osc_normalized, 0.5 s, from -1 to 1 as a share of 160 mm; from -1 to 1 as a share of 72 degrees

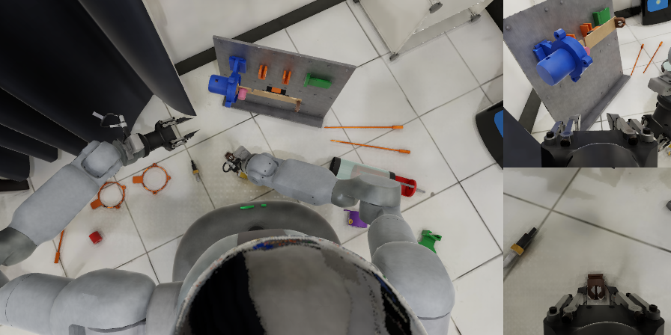R 402 85 15, 34 37 -86, 74 -67 0, 25. L 449 182 293, 45 -72 -52, -89 -39 -23, 40. Camera 123 19 1268, 18 -1 -98, -6 -100 0

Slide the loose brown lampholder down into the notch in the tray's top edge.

[-0.046, -0.070, 0.620, 0.115, 0.043, -0.090, 1.00, 0.000, 0.000, 0.000, 0.000, 0.000, 0.000, 0.16]
